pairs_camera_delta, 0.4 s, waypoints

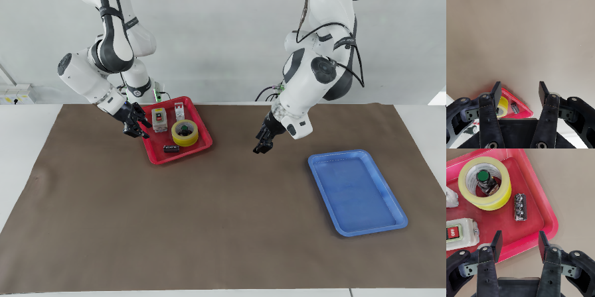R -287 -66 979, 48 51 72, 1 81 -58, 51. L 117 -15 873, -34 49 80, -23 79 -57, 57. Camera 889, 2 -59 -81

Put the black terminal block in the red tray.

done
